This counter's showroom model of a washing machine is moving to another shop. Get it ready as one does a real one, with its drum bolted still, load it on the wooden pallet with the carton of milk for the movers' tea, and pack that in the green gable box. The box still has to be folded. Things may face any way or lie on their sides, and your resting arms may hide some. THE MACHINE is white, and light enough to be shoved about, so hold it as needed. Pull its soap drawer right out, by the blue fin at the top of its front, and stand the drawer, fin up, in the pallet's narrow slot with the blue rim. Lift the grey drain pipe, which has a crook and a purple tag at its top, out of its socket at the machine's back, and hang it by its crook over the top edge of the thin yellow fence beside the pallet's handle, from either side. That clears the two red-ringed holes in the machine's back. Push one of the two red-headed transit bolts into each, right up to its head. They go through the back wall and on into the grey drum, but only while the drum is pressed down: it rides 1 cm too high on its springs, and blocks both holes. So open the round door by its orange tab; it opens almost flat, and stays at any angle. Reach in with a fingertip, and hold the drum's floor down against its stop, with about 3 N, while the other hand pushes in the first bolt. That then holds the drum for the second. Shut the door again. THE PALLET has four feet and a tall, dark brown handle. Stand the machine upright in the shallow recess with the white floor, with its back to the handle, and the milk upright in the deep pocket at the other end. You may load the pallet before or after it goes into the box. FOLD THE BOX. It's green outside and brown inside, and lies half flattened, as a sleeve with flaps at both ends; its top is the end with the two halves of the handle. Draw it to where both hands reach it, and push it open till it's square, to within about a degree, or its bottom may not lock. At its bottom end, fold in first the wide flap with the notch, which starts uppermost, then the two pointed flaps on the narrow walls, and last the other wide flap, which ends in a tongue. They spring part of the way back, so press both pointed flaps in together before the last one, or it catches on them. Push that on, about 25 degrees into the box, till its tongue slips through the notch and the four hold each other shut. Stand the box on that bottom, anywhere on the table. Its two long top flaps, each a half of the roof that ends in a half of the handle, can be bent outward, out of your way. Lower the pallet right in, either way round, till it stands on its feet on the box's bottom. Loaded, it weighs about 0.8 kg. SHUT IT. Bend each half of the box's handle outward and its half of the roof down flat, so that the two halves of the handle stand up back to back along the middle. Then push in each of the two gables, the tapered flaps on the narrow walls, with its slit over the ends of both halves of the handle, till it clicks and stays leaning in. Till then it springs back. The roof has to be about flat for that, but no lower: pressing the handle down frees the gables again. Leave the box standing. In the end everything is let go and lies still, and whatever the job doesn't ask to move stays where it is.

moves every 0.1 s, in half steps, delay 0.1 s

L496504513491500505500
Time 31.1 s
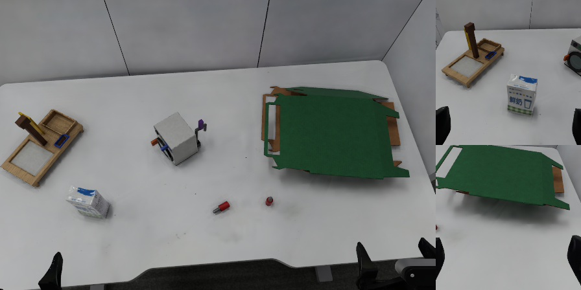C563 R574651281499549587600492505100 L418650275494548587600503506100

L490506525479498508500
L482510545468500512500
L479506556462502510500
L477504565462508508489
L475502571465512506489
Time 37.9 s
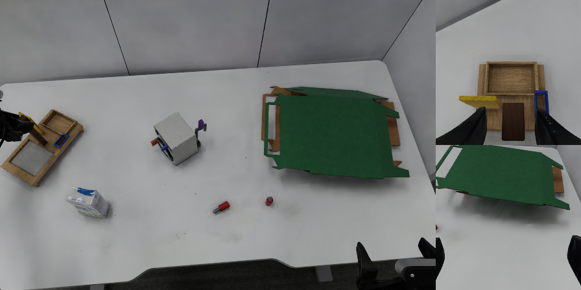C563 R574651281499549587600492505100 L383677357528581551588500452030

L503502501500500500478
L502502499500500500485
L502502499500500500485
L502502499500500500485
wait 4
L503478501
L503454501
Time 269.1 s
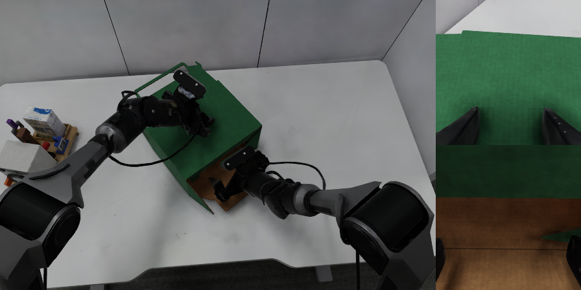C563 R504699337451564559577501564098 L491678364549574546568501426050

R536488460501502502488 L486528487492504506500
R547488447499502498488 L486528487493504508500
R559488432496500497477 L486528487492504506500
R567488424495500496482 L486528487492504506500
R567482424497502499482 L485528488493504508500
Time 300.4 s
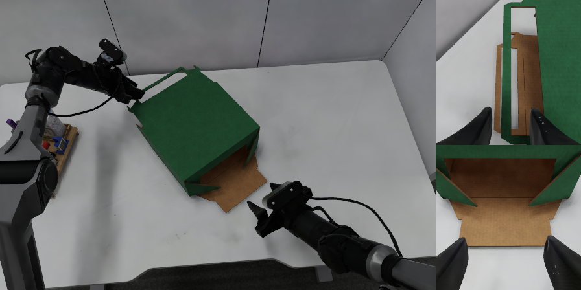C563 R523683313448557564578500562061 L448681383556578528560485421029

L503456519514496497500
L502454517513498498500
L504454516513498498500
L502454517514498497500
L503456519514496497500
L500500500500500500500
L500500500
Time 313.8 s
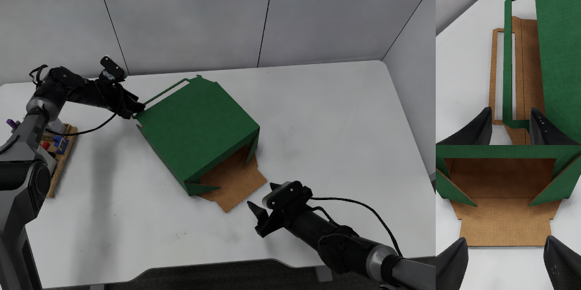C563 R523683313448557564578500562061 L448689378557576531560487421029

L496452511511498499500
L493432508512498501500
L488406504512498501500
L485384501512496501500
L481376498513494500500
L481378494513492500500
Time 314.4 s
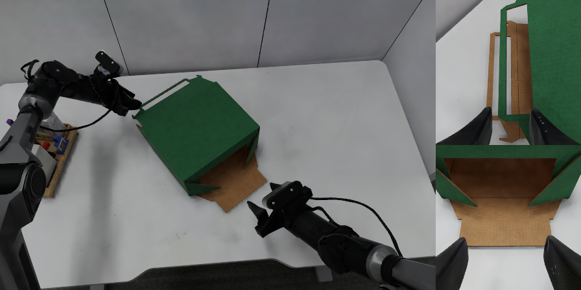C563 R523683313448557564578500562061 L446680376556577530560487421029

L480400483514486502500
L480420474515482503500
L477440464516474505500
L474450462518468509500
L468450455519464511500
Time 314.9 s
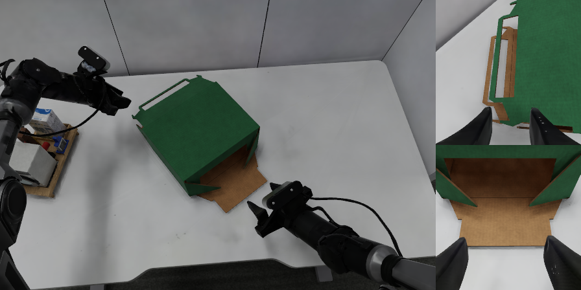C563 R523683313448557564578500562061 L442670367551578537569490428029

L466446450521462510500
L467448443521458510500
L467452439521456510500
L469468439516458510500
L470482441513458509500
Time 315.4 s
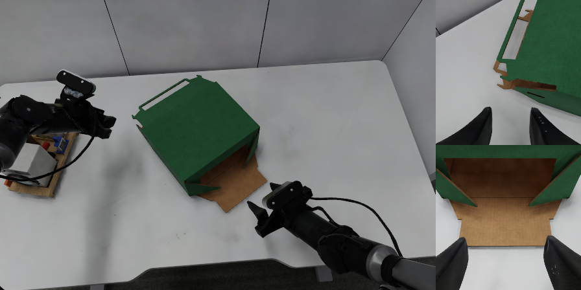C563 R523683313448557564578500562061 L436667353534579551584498446029

L473498447511462508500
L476510447509464504500
L478512457511466504500
L481510463510468502500
L486498478513476503500
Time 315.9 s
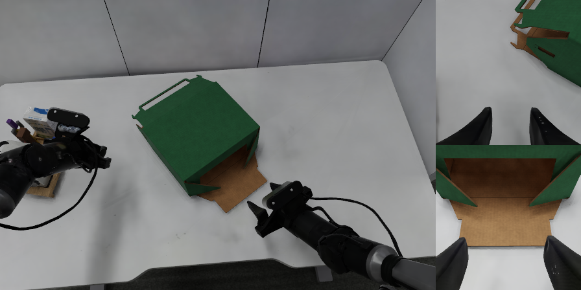C563 R523683313448557564578500562061 L430675337516583554595502469029

L490488489512482501500
L496476505515490499500
L500468513515494499500
L503464519516498501500
L504464521516498501500
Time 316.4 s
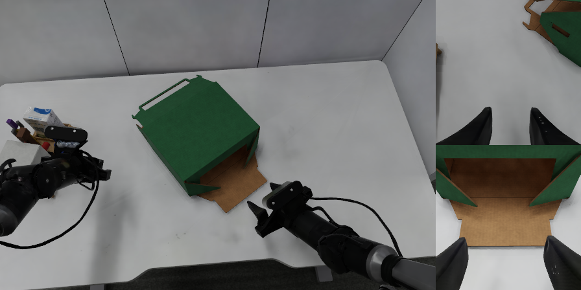C563 R523683313448557564578500562061 L428679332509584553598503478029

L504464521515500499500
L504464521517500498500
L504464521517500498500
L504464521517500498500
L504464521515498499500
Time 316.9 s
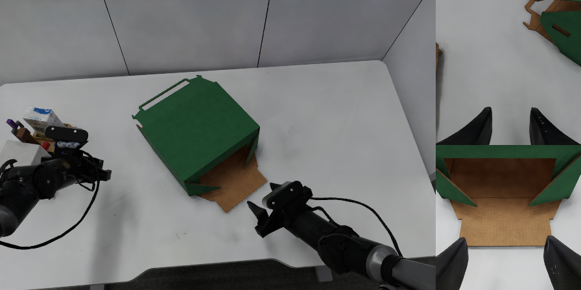C563 R523683313448557564578500562061 L428679332509584554597504478029

L502464521515498499500
L502464521515498499500
L504464521515500499500
L504464521515500499500
L500500500500500500500
hold
L500494504
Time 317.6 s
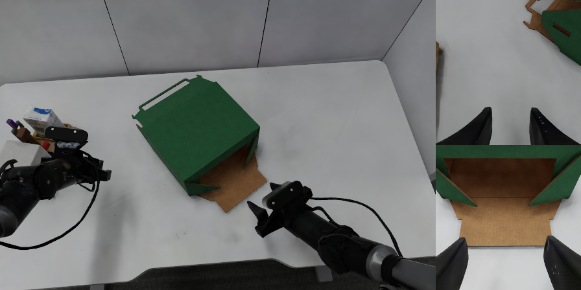C563 R523683313448557564578500562061 L428680331509585552598503478029

L501488511
L500482513509500500500
L501482515509500500500
L501482515509500500500
L501480515509500500500
L501480515509500500500
L499480516509500500471
L499480516509498500471
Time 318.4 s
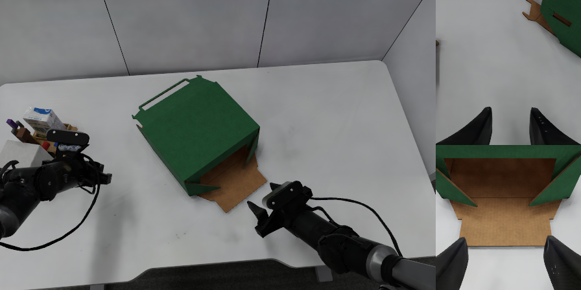C563 R523683313448557564578500562061 L428681330509586551597503478014

L501480515509500500486
L502480517509500500500
L502480517509500500500
L501480515509500500500
L501480515509500500500
L501480515509500500500
L502480517509500500500
L502480517509500500500
L501480515509500500500
L501480515509498500500
L502480517508498498500
L502480517508500498500
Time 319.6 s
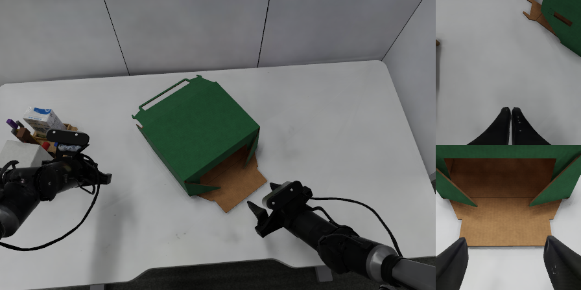C563 R523683313448557564578500562061 L427681330508586550598504478000

L502480517509500500500
L502478517511500499500
L503478519511498499500
L502478517511500499500
L502478517511500499500
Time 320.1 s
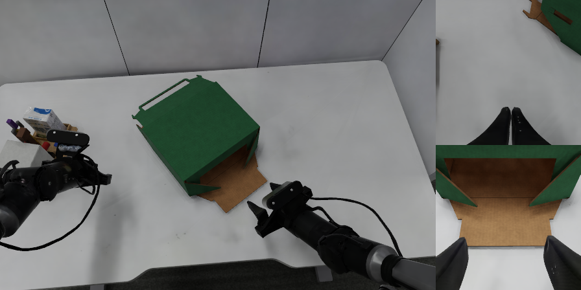C563 R523683313448557564578500562061 L427681329508586550597503478000

L503478519511500499500
L503478519511498499500
L500478518511498499500
L503478519511500499500
L503478519511500499500
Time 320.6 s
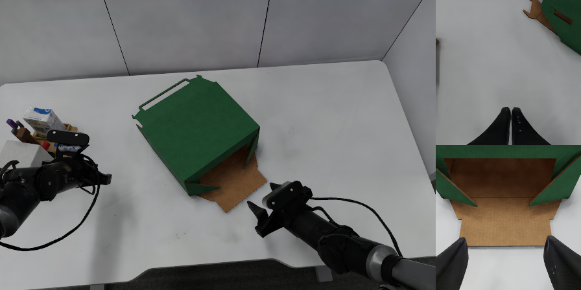C563 R523683313448557564578500562061 L427681329508586550598503478000

L503478519511500499500
L502478517511500499500
L501478520511500499500
L501478520511500499500
L503478519511498499500
L500482518511498499500
L493494522509494500500
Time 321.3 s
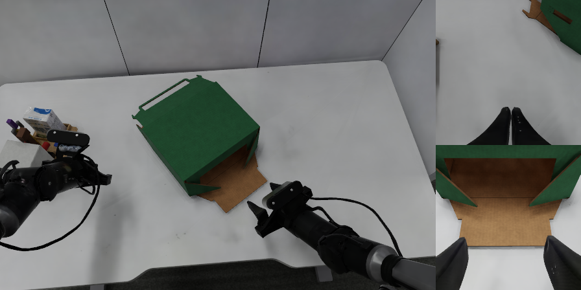C563 R523683313448557564578500562061 L428682329508586550597504477000

L486512525509490504500
L479528529508486507500
L478540531509486509500
L487546531510488506500
L498550530513492503500
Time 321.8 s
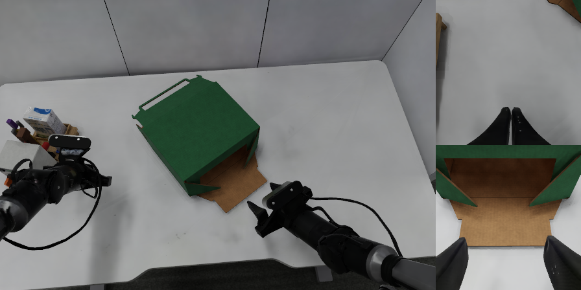C563 R523683313448557564578500562061 L423690330500588548599508485000

L509550527512496496500
L522550520512500492500
L531544516510504488500
L538538512509504487500
L536526513509506487500
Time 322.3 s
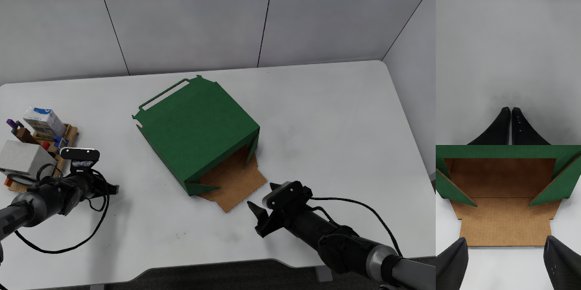C563 R523683313448557564578500562061 L424707329500589546599506487000

L531510516510504488500
L523494520510502493500
L518486522511502495500
L514484520509502495500
L513484520509502495500
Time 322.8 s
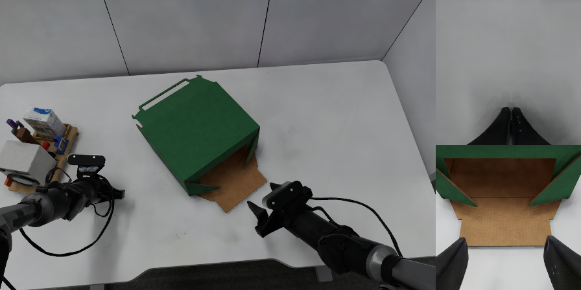C563 R523683313448557564578500562061 L426710328503589546599503487000

L513484520509502495500
L513484520509502495500
L513484520509502495500
L513484520509504495500
L513484520509504495500
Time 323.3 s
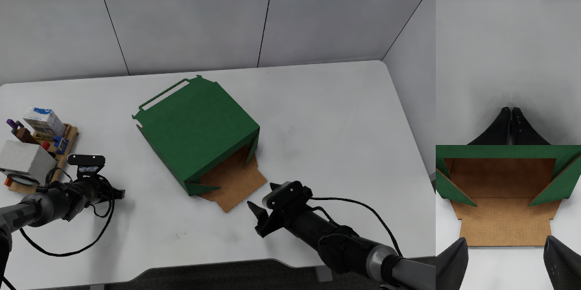C563 R523683313448557564578500562061 L426710328503589546599503487000

L513484520509502495500
L513484520509502495500
L513484520509502495500
L513484520509502495500
L513484520509502495500
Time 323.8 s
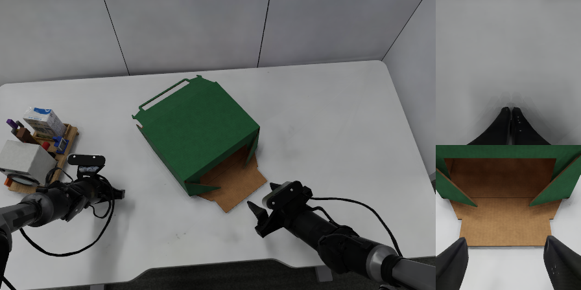C563 R523683313448557564578500562061 L426710328503589546599503487000

L513484520509502495500
L513484520509502495500
L513484520509502495500
L513484520509502495500
L512486519509502495500
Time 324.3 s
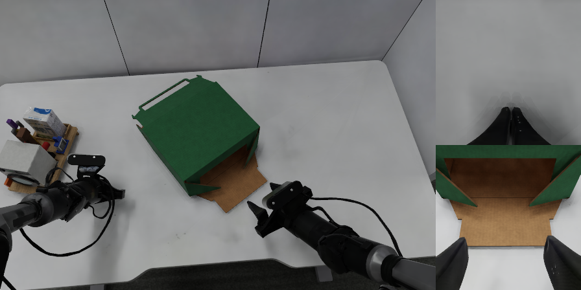C563 R523683313448557564578500562061 L426710328503589546599503487000

L510486520509502495500
L510486520507502496500
L509488518507502496500
L508486516507502496500
L509486518508502498500
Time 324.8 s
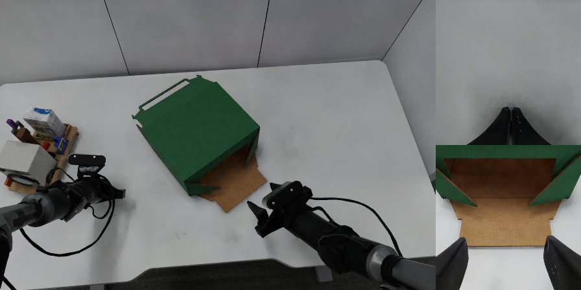C563 R523683313448557564578500562061 L427710329504588546599503487000

L509486518507502496500
L509486518507502496500
L509486518507502496500
L509486518507502496500
L509486518507502496500
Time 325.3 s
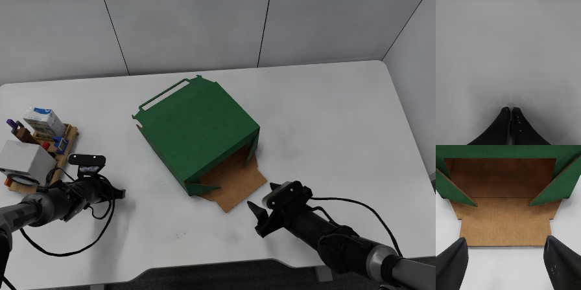C563 R523683313448557564578500562061 L427710329504588546599503486000

L509486518507502496500
L509486518507500496500
L509486518507500496500
L508486516507502496500
L508486516508502498500
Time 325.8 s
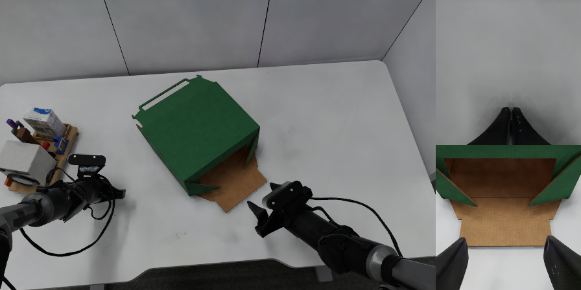C563 R523683313448557564578500562061 L427710329504588546599503487000

L506488512508502498500
L505488509507502496500
L505488509507502496500
L505488509507500496500
L505488509507500496500
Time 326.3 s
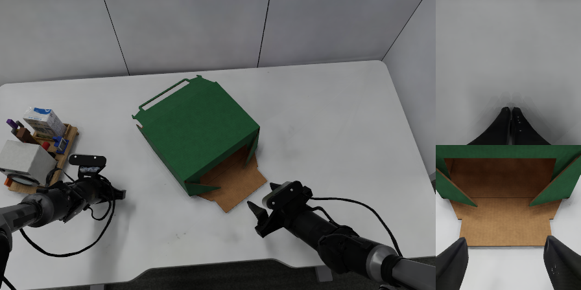C563 R523683313448557564578500562061 L427710329505588547599503485000

L503488510506500499500
L503488510506500499500
L503488510505500497500
L503488510505498497500
L503488510505498497500
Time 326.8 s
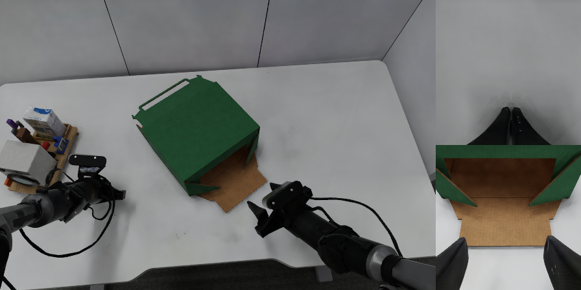C563 R523683313448557564578500562061 L427710329505588547599503485000

L503488510505500497500
L503488510505498497500
L503488510505498497500
L503488510505500497500
L503488510506500499500
L503488510505498497500
L503488510505500497500
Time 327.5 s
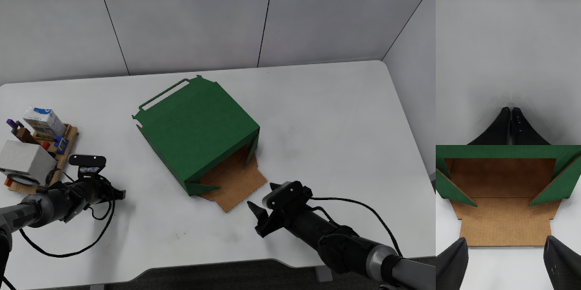C563 R523683313448557564578500562061 L427710329505588547599502485000

L503488510506500499500
L503488510506500499500
L503488510506500499500
L503488510505500497500
L503488510505500497500
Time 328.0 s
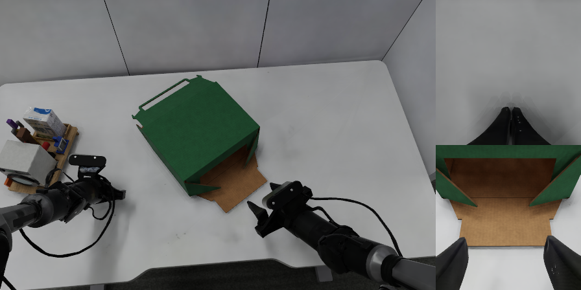C563 R523683313448557564578500562061 L427710329505588547599503485000

L503488510505498497500
L503488510505498497500
L503488510505500497500
L503488510506500499500
L503488510506500499500
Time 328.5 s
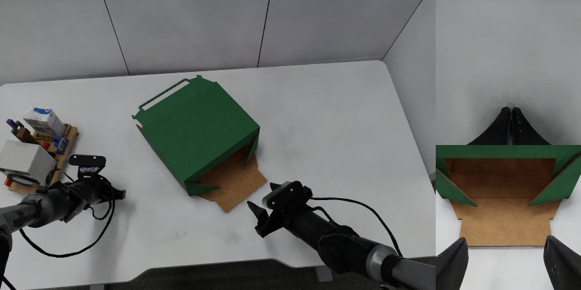C563 R523683313448557564578500562061 L427710329505588547599502486000

L503488510506500499500
L503488510505500497500
L503488510505500497500
L503488510505500497500
L503488510505500497500
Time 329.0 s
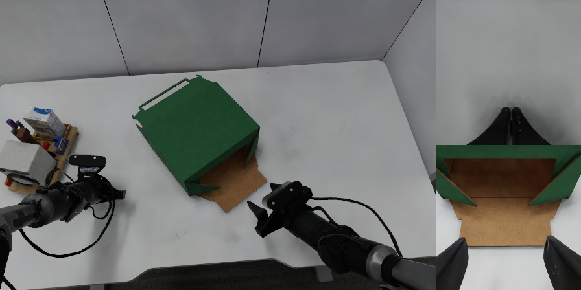C563 R523683313448557564578500562061 L427710329505588547599503486000

L503488510505500497500
L503488510505500497500
L503488510505500497500
L503488510505500497500
L503488510505500497500
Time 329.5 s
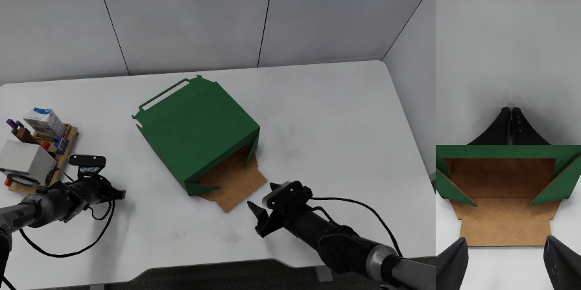C563 R523683313448557564578500562061 L427710329505588547599502485000

L505488509505500497500
L505488509506500499500
L503488510506500499500
L503488510506500499500
L503488510506500499500
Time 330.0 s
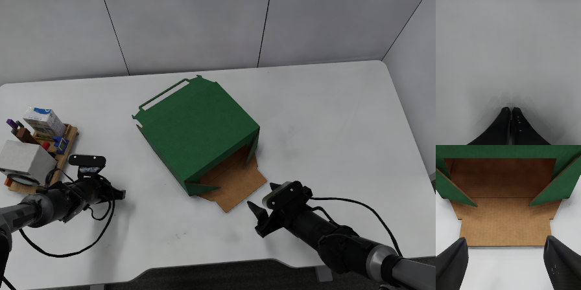C563 R523683313448557564578500562061 L427710329505588547599503485000

L503488510505498497500
L503488510505498497500
L503488510505500497500
L503488510506500499500
L503488510506500499500
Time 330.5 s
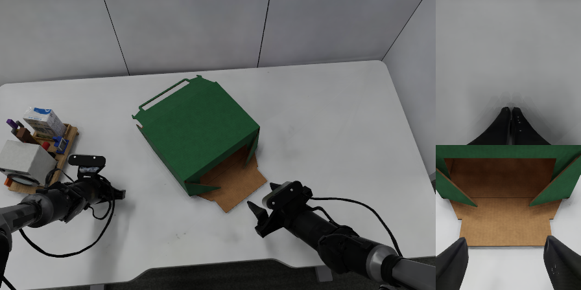C563 R523683313448557564578500562061 L427710329505588547599502486000

L503488510506500499500
L503488510505500497500
L505488509505500497500
L505488509505500497500
L505488509505500497500
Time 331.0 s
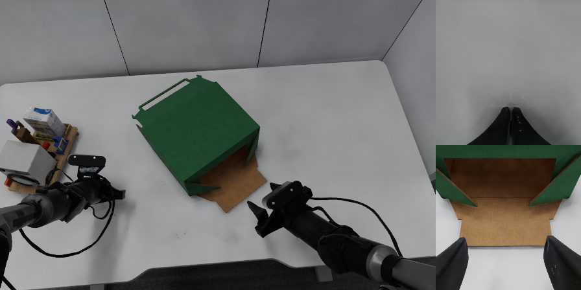C563 R523683313448557564578500562061 L427710329505588547599502486000

L505476509513500495500
L504466507521498492500
L505466509519498493500
L504468516517498494500
L503474519513498495500
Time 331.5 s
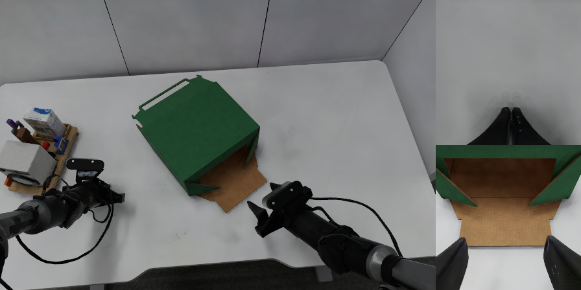C563 R523683313448557564578500563061 L428709327506586550599501486000

L503476519512500496500
L503478519512500496500
L503478519512500496500
L503478519510500497500
L502478517510500497500
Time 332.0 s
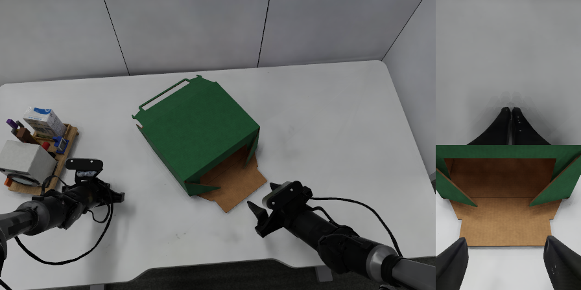C563 R523683313448557564578500563061 L428708327507586551599500486000

L502478517510500497500
L502478517510498497500
L502478517510498497500
L502478517511500499500
L502478517511500499500
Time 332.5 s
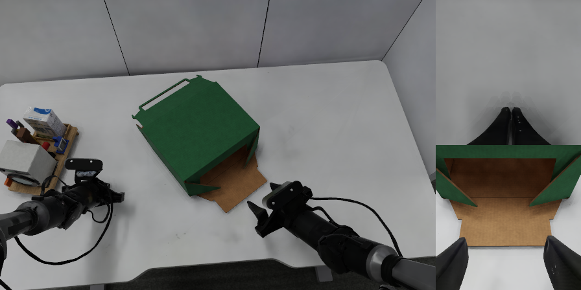C563 R523683313448557564578500563061 L427708327507586551599500486000

L502478517510500497500
L505478518510500497500
L505478518510498497500
L503478519510500497500
L502478517510500497500
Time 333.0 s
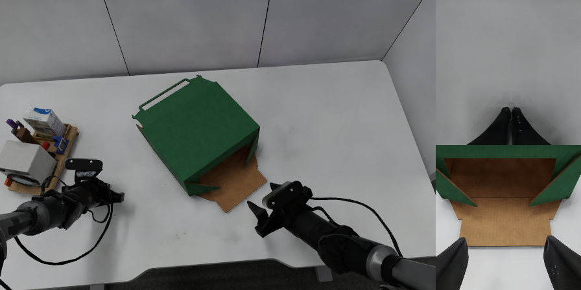C563 R523683313448557564578500563061 L427708327507586551599500486000

L503478519510500497500
L505478518510500497500
L503478519510498497500
L503478519510498497500
L503478519510500497500
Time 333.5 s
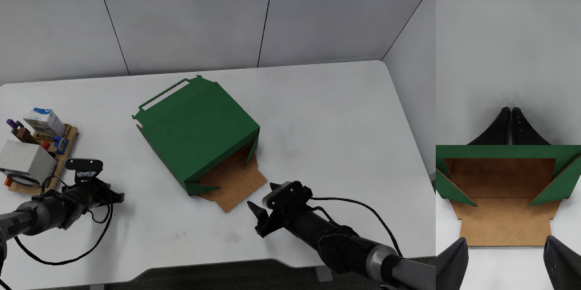C563 R523683313448557564578500563061 L427708327507586551599500486000

L503478519511500499500
L503478519510500497500
L503478519511500499500
L503478519510498497500
L503478519510500497500
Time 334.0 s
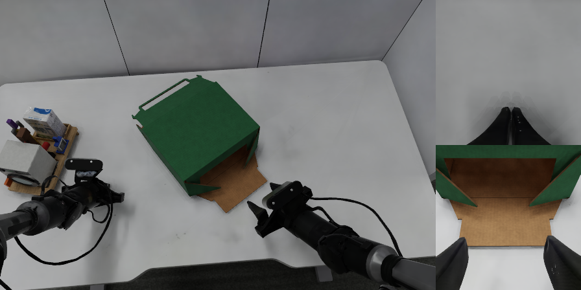C563 R523683313448557564578500563061 L427708327507586551599501486000

L502478517510500497500
L505478518510500497500
L505478518510500497500
L503478519510500497500
L503478519510498497500
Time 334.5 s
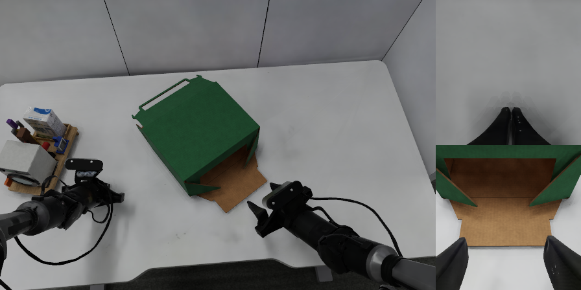C563 R523683313448557564578500563061 L427708327507586551599500486000

L503478519510498497500
L503478519511500499500
L503478519511500499500
L503478519510500497500
L503478519510500497500
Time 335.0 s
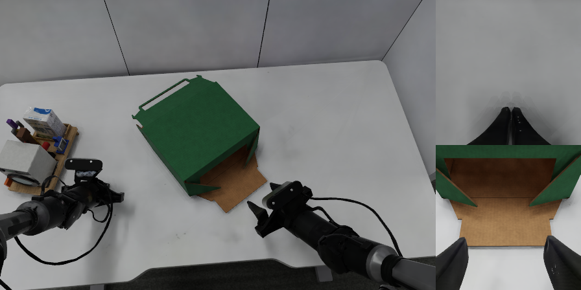C563 R523683313448557564578500563061 L427708327507586551599501486000

L505478518510498497500
L505478518510500497500
L502478517510500497500
L502478517510500497500
L503478519510500497500
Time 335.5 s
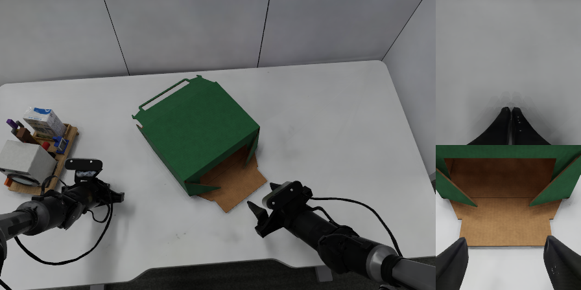C563 R523683313448557564578500563061 L427708327507586551599500486000

L505478518510500497500
L503478519510500497500
L503484519510500497500
L503490519510500497500
L503494519511500499500
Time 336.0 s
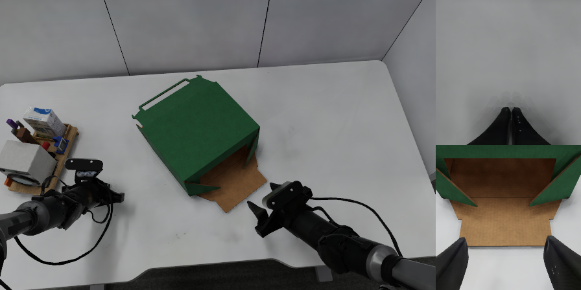C563 R523683313448557564578500563061 L428708327507585551599500486000

L502498517510498497500
L501496511508498498500
L502492508508498498500
L503488510508500498500
L502488513508500498500
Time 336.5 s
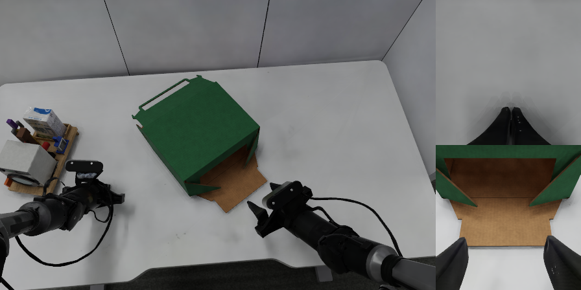C563 R523683313448557564578500563061 L427710327507585552599500486000

L503486514508500498500
L503486514508500498500
L503486514508500498500
L503486514508500498500
L503486514508500498500
L503486514508500498500
L503486514508500498500
L503486514508500498500
L502488513506500499500
L501490511
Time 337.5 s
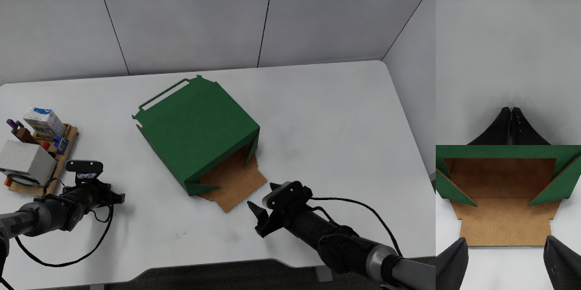C563 R523683313448557564578500563061 L428709328507584553599500486000

L499492507
L499492507
L501492506
L502492508
L501492506
L501492506
L501492506
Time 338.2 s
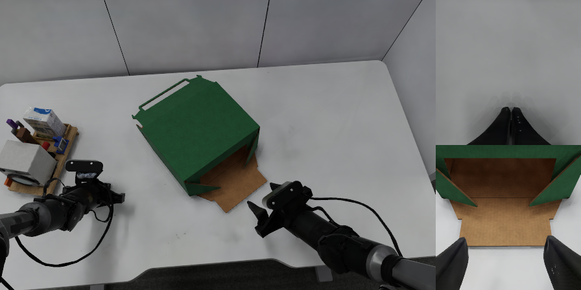C563 R523683313448557564578500563061 L428709328507584554599500486000

L501492506
L501492506
L501492506
L501492506
L501492506
L501494506
L501496506
L500496504
L500496504
L500496504
L500496504
L500496504
L500496504
L500496504
L500496504
L500496504
L500498504
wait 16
L493482526504496503500
L486466552507494505500
